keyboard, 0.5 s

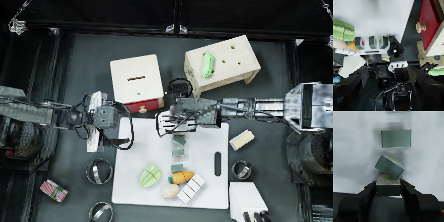R 53 878 205, 0 100 1, -100 0 -5, 37. L -102 738 181, 75 66 3, 3 -7 100, 61. Camera 903, 1 96 29, 100 -1 0

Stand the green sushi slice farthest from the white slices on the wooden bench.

R> a4 r29 w2 x13
